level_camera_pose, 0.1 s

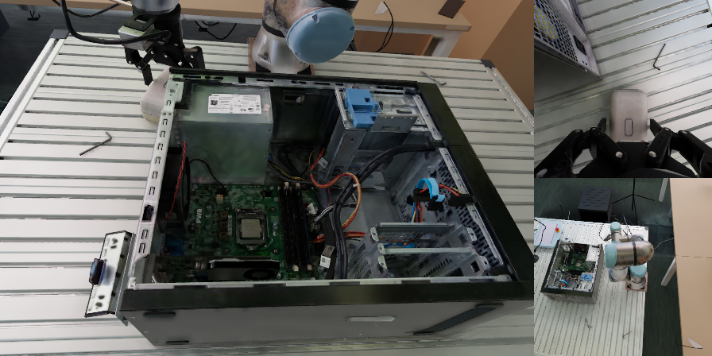R -153 437 541, 0 100 1, -96 0 27, 88. Camera 484, 8 80 60, 99 -10 0
R462609385500600501404500527088

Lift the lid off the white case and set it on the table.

R462610385500600501404500527088
